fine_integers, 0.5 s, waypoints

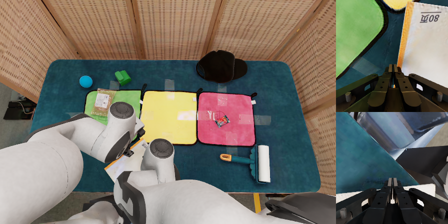R 159 66 57, -28 21 -94, -67 65 34, 1. L 279 185 77, -23 20 -95, -67 -74 0, 1. Camera 165 -23 882, 35 1 -94, 4 -100 0
15948,6595,5655,11518,-26947,-4528,120,27859,18476,7654,-28001,10754,4368,113

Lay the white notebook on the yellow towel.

24227,3736,10427,11582,-27565,-5036,1,33149,13844,8282,-27846,11183,5137,41
